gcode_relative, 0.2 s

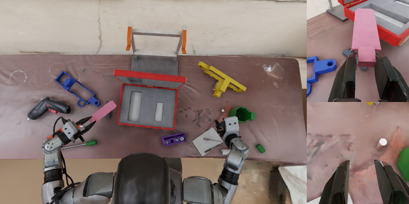R 225 -318 55, 69 13 -71, 21 -98 2, 29. L 201 246 111, 62 -70 -35, -75 -66 -1, 20. Camera 158 2 860, 17 -1 -98, 4 -100 2

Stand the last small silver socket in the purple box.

T1 G91 G1 X3.5 Y-7.2 Z-1.4 A0.4 B-0.4 C-2.8 S29.7
T2 G91 G1 X0.0 Y0.0 Z0.0 A0.0 B0.0 C0.0 S0.0
